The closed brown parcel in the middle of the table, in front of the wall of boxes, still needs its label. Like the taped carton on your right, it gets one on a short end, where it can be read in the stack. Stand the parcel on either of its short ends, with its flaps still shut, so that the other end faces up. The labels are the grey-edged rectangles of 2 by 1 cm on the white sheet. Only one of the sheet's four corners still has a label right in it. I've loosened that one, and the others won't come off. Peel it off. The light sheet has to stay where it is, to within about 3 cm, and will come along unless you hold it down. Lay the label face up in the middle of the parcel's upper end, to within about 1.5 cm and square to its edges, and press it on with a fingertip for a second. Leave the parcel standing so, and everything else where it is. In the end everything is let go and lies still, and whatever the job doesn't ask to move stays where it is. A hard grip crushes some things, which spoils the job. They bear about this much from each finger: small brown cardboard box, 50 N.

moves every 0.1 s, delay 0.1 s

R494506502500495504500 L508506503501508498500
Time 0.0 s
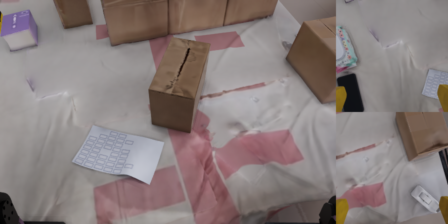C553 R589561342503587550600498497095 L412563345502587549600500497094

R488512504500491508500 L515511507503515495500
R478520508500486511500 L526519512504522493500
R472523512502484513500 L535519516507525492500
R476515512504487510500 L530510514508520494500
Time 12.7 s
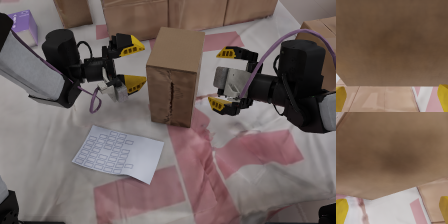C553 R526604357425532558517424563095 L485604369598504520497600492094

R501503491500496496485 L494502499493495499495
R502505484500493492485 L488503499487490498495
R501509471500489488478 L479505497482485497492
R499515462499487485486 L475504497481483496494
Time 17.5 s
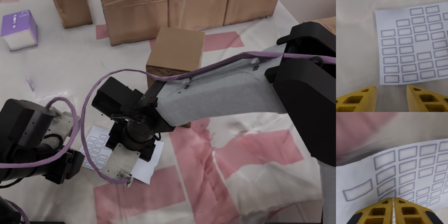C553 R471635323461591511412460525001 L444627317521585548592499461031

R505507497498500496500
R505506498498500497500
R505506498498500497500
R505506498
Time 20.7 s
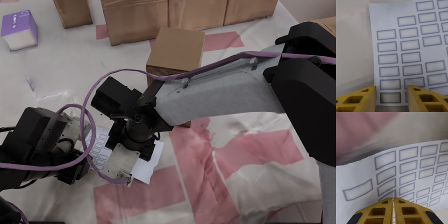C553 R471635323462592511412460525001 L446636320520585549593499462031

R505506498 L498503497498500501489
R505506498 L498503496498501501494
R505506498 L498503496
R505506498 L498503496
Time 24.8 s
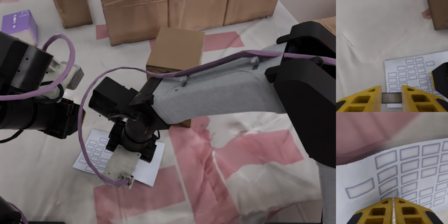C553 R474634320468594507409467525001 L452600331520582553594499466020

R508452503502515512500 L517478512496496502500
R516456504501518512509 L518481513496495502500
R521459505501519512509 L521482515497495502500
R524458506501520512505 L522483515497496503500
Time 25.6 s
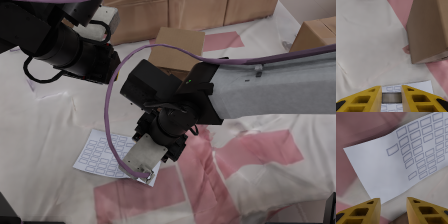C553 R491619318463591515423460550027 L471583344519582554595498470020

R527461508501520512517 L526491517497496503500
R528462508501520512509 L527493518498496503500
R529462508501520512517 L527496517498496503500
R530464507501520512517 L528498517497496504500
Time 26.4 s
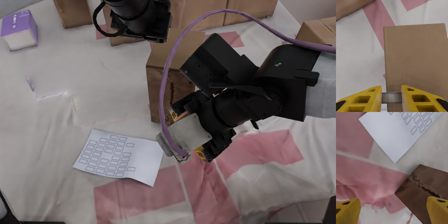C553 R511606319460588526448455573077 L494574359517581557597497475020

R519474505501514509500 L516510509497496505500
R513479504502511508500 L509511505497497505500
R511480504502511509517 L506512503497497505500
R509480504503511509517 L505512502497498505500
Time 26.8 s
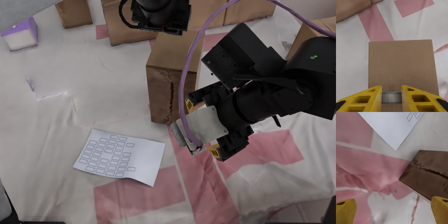C553 R517603319461588527456456578086 L500574363516581557597497477020

R508479506503511509509 L507512503497498504500
R506479506504510509500 L506514502497498504500
R506480506504510509500 L505514501497498504500
R506480506504509509500 L505514501497498505500
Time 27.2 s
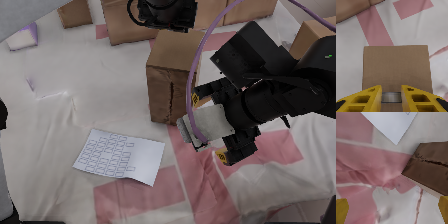C553 R519602319462588529462457582094 L503574364515581557598497478020

R506479506504510509500 L506513502498498504500
R504480507504509509500 L505513501498499505500
R502482506504507509500 L501514499497499505500
R500482507505505508500 L499512499497499505500
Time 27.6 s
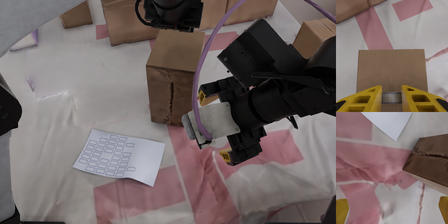C553 R522601319463588530467457584094 L505574365515580558598497479020

R499483506505504508500 L498512498497499504500
R498483506505504508500 L498512498497499504500
R497483506505504508500 L498513498497499504500
R497484506505503508500 L498512498497499504500
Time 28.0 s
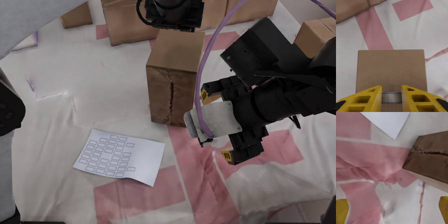C553 R522599319461587532470456584094 L505575365514581557598498479020

R496489505504502506500 L499509498498500503500
R496494505503501504500 L499504498
R497498503
R498500501
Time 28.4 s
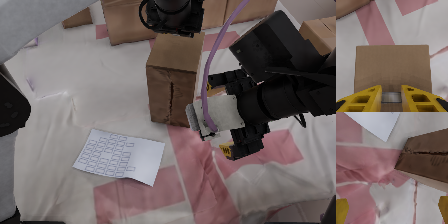C553 R521596320458583535473451583094 L505577365511582556598500479020

hold
hold
hold
L500508497
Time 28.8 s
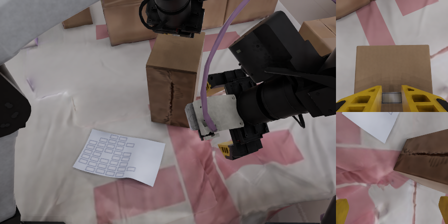C553 R521596321457583536474451583094 L505577365511582556598500479020

L500516495
L501513495
L503500499503501496500
L503496503503500495500
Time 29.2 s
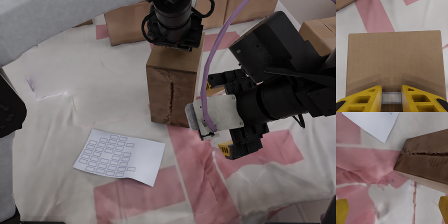C553 R521596321457583536474451583094 L504585363508584554598504479020

L502499502502500496500
L502502502501500497500
L502502501
L501502501
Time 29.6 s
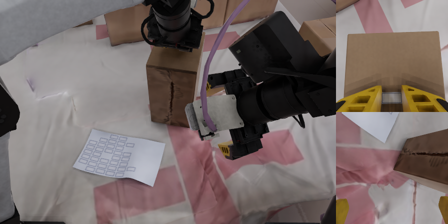C553 R521596321457583536474451583094 L504585363510583555598503479020

L501502501500500498518
L501502500500501498518
L501503500499501498512
L501503500
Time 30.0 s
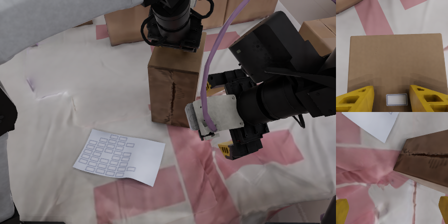C553 R521596321457583536474451583094 L504584364510582556598502479037

L502503499
L503503498
L503498498499501499500
L502492499
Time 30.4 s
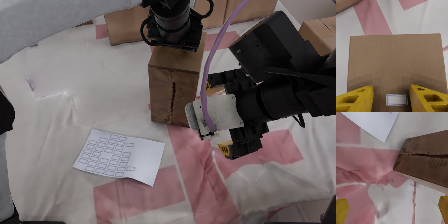C553 R521596321457583536474451583094 L504584364511582556598502479037

L502488500
L501484502
L501486503
L500492503
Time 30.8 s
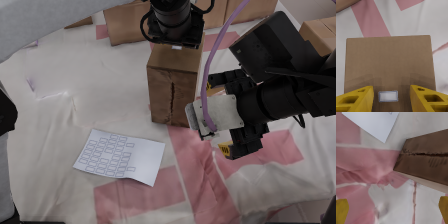C553 R521596321457583536474451583094 L506581363513582555598499478037

L499497502
L499498502
L500496503
L500495503
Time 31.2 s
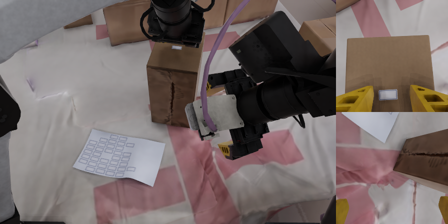C553 R521596321457583536474451583094 L505581363513583554598500478037

L500496503
L499498503
L498499502
L498499502
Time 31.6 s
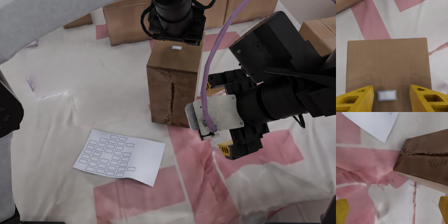C553 R521596321457583536474451583094 L506581363513583554598500478037

L498499502
L499499502
hold
hold
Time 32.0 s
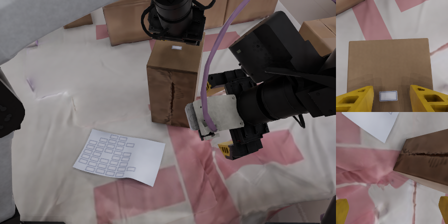C553 R521596321457583536474451583094 L505581364512583555598500478037

hold
hold
L499500500501500500479
L498500501501500500479
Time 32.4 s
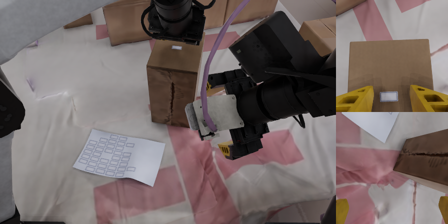C553 R521596321457583536474451583094 L505580364512583555598501479028

L498501501501500500472
L498503501500500500482
L498508501500500500495
L498512501
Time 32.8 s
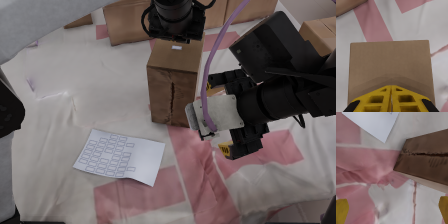C553 R521596321457583536474451583094 L505581364512582556598501478000

L498511500
L498507500
L498504501
L497504499
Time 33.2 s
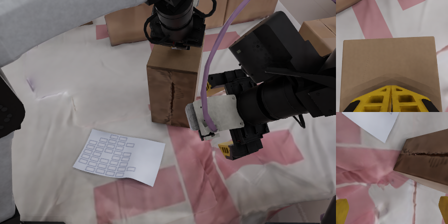C553 R521596321457583536474451583094 L506585365511582556598502479000

L496506496
L496508495498501500500
L495510495497501501500
L495512494495501502500
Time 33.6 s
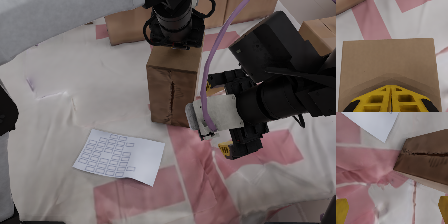C553 R521596321457583536474451583094 L506585365512581557598501479000

L495512494495501502500
L495512494495501502500
L495512494495501502500
L495512494495501502500
L495512494495501502500
L495512494495501502500
L495512494495501502500
L495512494495501502500
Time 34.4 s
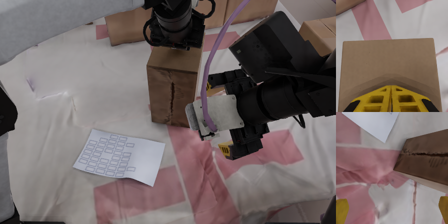C553 R521596321457583536474451583094 L506585365512581557598501479000

L495512494495501502500
L495512494495501502500
L495512494495501503500
L496506495496500502500
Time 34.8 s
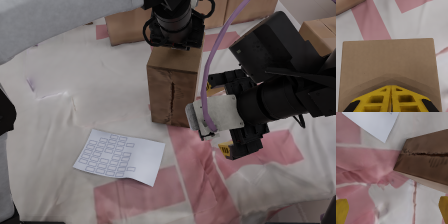C553 R521596321457583536474451583094 L506585365512581557598500478000

L497500497497500501500
L496496497
L496492496498500500500
L496492495
L496492494
L496494494
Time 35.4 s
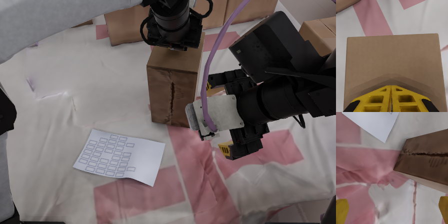C553 R521596321457583536474451583094 L504585364511583555598502479000

L496496493
L496499493
L496502493
L496502493
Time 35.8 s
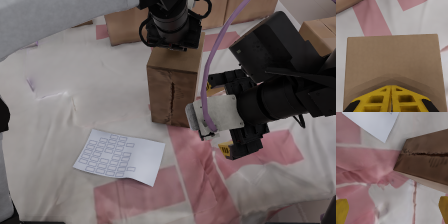C553 R521596321457583536474451583094 L504585364512581557598500479000

L495504493498500501500
L495507492497500502500
L495509491496501503500
L494511490495501504500
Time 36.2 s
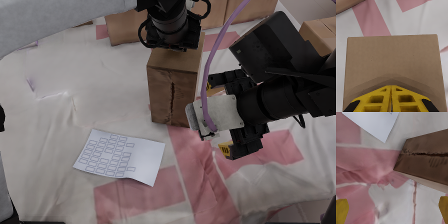C553 R521596321457583536474451583094 L504585364513581557598499479000

L494511490495501504500
L494511490495501504500
L494511490495501504500
L494511490495501504500
L494511490495501504500
L495510491496501503500
L495510491496501503500
L495510491495501503500
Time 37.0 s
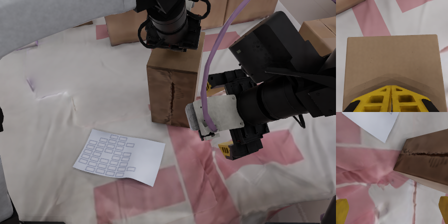C553 R521596321457583536474451583094 L504585364514581558598499479000

L495510491495501504500
L495510491495501504500
L495510491495501504500
L495510491495501504500
L498504496496500503500
L500498500497500502500
L501494501
L501490502499500501500
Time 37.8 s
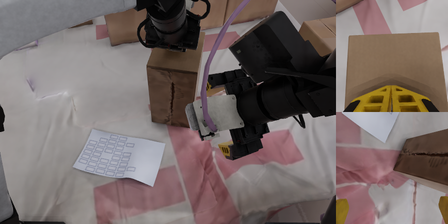C553 R521596321457583536474451583094 L504585363511582556598501478000

L501487501500500499514
L501484501501500498509
L502485500502500497506
L502486499503500497500
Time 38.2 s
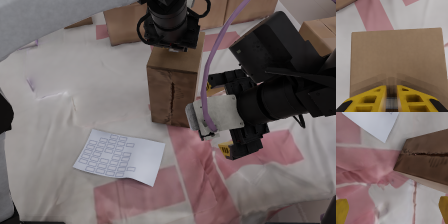C553 R521596321457583536474451583094 L503584362510584554598503478008

L503490498503500497500
L502492497503500496500
L503494498503500496500
L503495499503500496500
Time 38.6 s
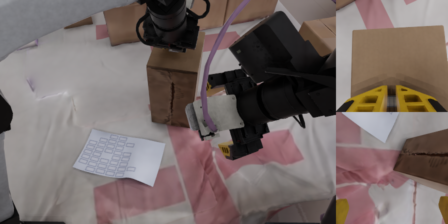C553 R521596321457583536474451583094 L502584362510584554598503478008

L503496498503500497500
L503496498502500497500
L502496499
L502496499
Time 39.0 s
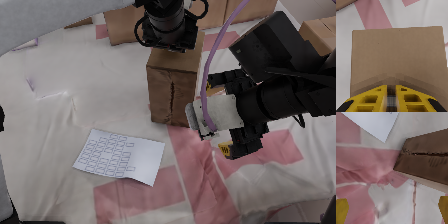C553 R521596321457583536474451583094 L502584362511583555598502478008

L503496498
L503495498
L503495498
L502496499
L501496499
L501496500
L501496500
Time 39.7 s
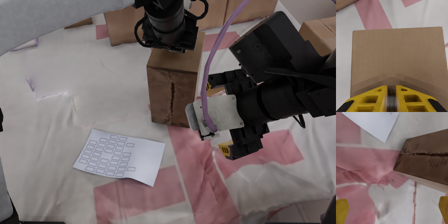C553 R521596321457583536474451583094 L502584362511583555598501478008

L501496500
L501496500
L501496500
L501496500
L501496500
L501496500
L501496500
L501496500
L501496500
L501496500
L501497500
L500497500
L500497500
L500497501
L500497501
L500497501501500500517
L500497501501500500517
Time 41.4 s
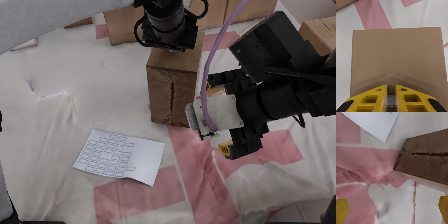C553 R521596321457583536474451583094 L502584362511583555598501479016

L500498499501500500516
L500499498501500500508
L500501497
L499504497
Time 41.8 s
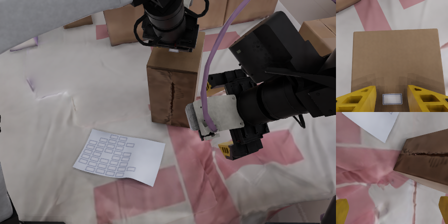C553 R521596321457583536474451583094 L503582361513582556598500478032

L498509498
L498514499499499502500
L499514500
L500511501
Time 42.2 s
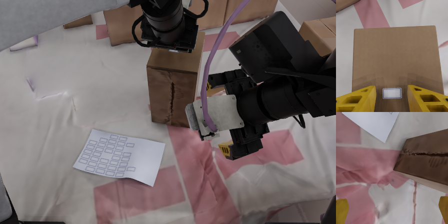C553 R521596321457583536474451583094 L502582360513582556598500478032

L500510501
L500510502
L500510502
L499511502
L499509502
L499507502
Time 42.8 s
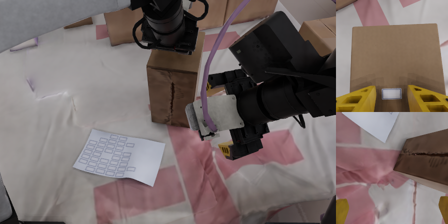C553 R521596321457583536474451583094 L502584360512583555598500478032

L500503502
L500503502
L499503501
L499503501
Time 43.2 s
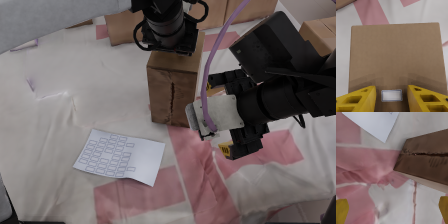C553 R521596321457583536474451583094 L502584361512582556598500479032

L499503500
L500502500
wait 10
L500501500499500500487
L500501500499500500487
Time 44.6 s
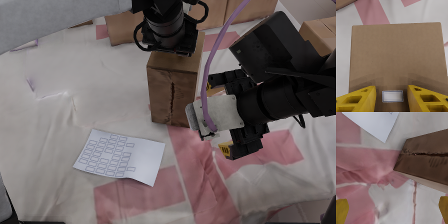C553 R521596321457583536474451583094 L502585361512582556598501479027

L500501500499500500493
hold
hold
hold
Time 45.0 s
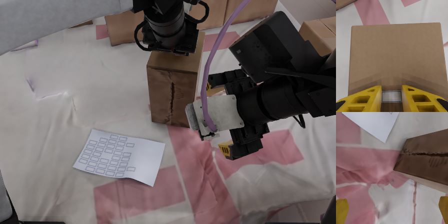C553 R521596321457583536474451583094 L502585361511582556598501479020

L500501499500500500495
L500501499500500500495
hold
L499501500500500500506
hold
L500498500
L500495500
L501493501
L503491502
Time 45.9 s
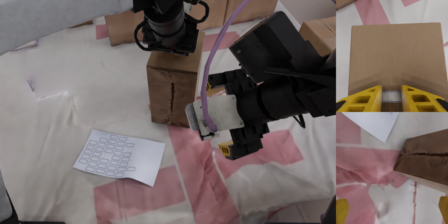C553 R521596321457583536474451583094 L502585361511583555598501479020

L506491506
L508492509
L508496508
L507499506
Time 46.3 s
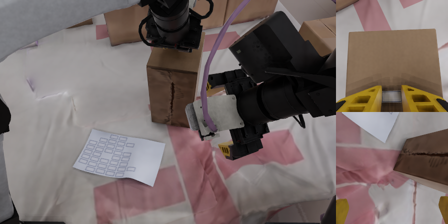C553 R521596321457583536474451583094 L505584363511583555598501479020

L504501503
L503500502
L503500502
L503500502
L502500502501501499514
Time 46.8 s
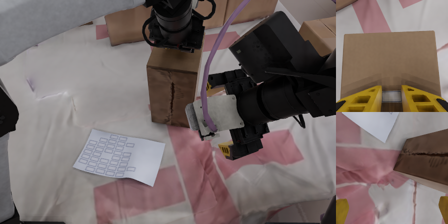C553 R521596321457583536474451583094 L505585363510583555598502479020

L502500501501501499511
L502501501501501499506
L502500501
hold
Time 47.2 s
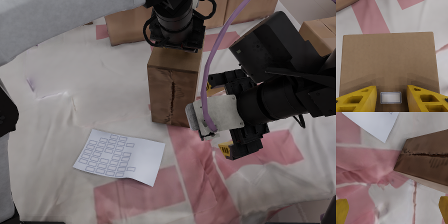C553 R521596321457583536474451583094 L506584363512582556598500479031

hold
L499497499
L499493499
L499491499
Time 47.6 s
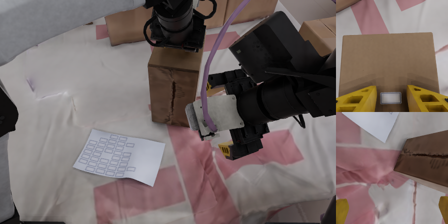C553 R521596321458583536474451583094 L506584363512582556598500479031

L499488499
L501488501500500499485
L502490502501500499485
L501495502501500500485
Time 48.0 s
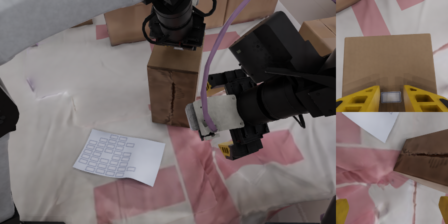C553 R521596321458583536474451583094 L506583363512582556598500479016

L501498502500500500492
L501500502
L501501502
L501501502
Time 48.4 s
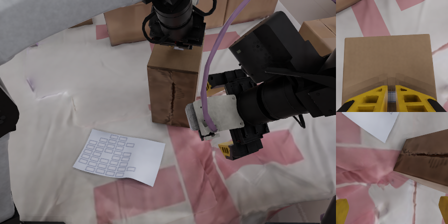C553 R521596321458583536474451583094 L506583363512582555598500479008

L501501502
L501500503
L501499503
L501499503
L501499503
L501499502
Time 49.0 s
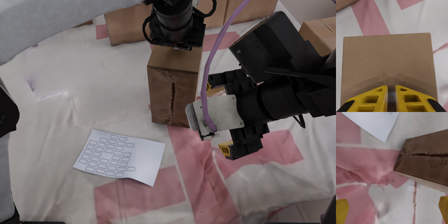C553 R521596321458583536474451583094 L506584363511583555598501478008

L501498502
L500496502
L500496502
L500496502
L500497501
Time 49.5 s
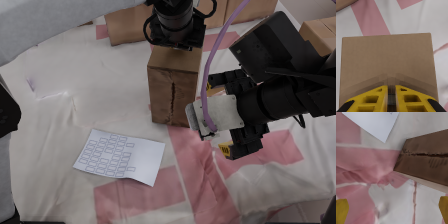C553 R521596321458583536474451583094 L506584363512583555598501478008

L500498500
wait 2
L499500498
L498500497
L498501497
L497502496
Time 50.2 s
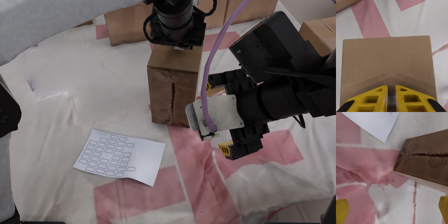C553 R521596321458583536474451583094 L506583364512582556598500479008

L496503495
L496503495
L496502495
L495503494
